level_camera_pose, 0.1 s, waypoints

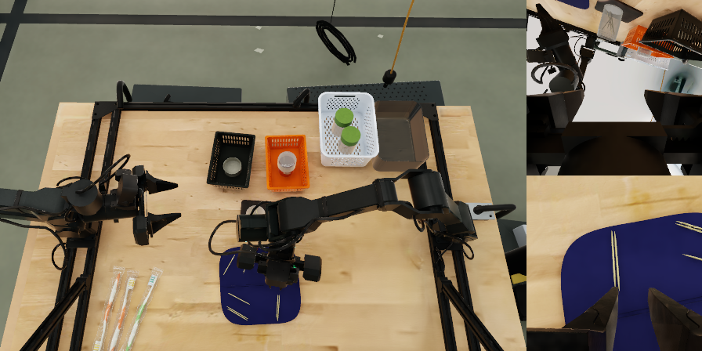R 25 970 134, -10 81 -58, -98 0 17, 20. L -206 864 304, 97 17 17, -22 28 93, 80. Camera 1023, 0 92 39, 100 1 0
R506742284490581442402500517020 L449716326597517517478528593080

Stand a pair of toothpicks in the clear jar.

R508749277495582444400501509021
